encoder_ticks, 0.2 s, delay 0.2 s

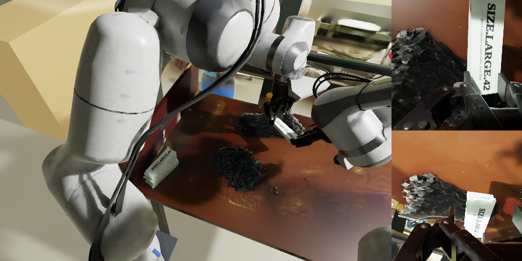R joints 105 -25 -95 -155 26 182 -76, 484 -111 118, 34 44 -83, -79 61 0, 73. L joints -21 28 -4 -105 -6 128 -75, 554 -23 100, -14 -6 -99, -80 60 8, 35. Camera -119 12 731, 61 25 -75, 37 -93 -1
3243,1761,965,286,2345,4124,1187,73,1809,2367,2008,853,1982,3503,1192,35

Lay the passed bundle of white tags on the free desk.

3372,1725,852,318,2341,4161,1181,72,1809,2367,2008,852,1982,3503,1192,0
